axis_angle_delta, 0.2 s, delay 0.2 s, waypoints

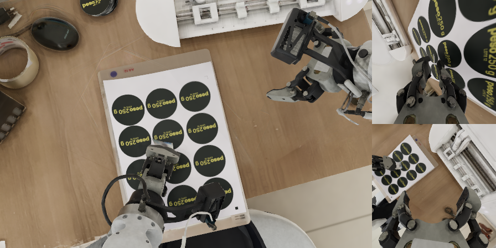R 403 -177 164, 45 54 -71, 77 -64 0, 120. L 320 49 30, 66 -39 -64, -56 32 -77, 14. Camera 216 34 904, 17 -5 -98, -26 -97 0

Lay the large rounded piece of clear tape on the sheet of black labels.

right position: 0.0 0.0 0.0; rotation: -0.11 -0.27 0.96 0.1; gripper: 12.0
left position: -1.0 0.6 0.0; rotation: 0.96 0.11 -0.25 0.1; gripper: 1.4
